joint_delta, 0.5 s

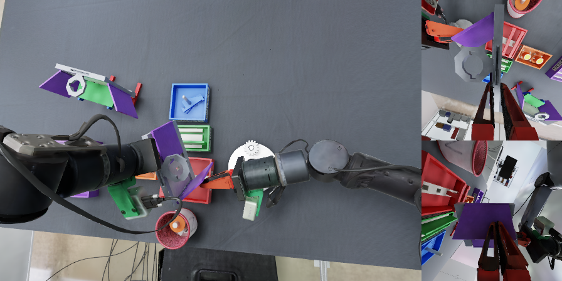R joints 9 120 -59 68 -36 142, 277 -109 195, -20 97 -13, -39 4 92, 0. L joints -52 171 -57 2 85 52, 326 -16 265, 15 -9 -98, -21 97 -12, 12. Camera 297 -210 676, 13 19 -97, 1 -98 -19

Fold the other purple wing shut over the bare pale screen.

R526582492459563566500 L500500500500500500488
